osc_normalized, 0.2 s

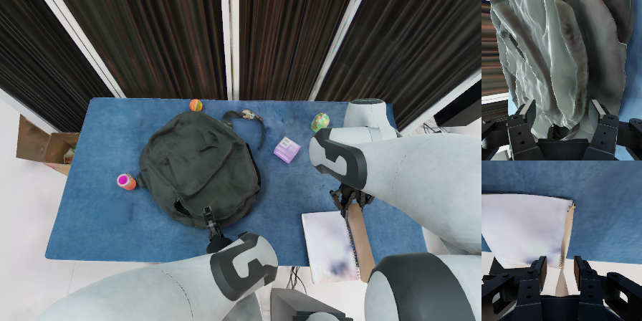R 344 -325 103, -60 -15 -78, 23 -97 1, 31. L 308 80 79, 75 33 -57, -52 -24 -82, 58. Camera 194 -4 848, 37 1 -93, 5 -100 1

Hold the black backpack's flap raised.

[0.045, 0.103, -0.035, -0.132, -0.033, -0.134, -0.04, 0.028, 0.007, 0.001, 0.000, 0.000, 0.000, -0.36]
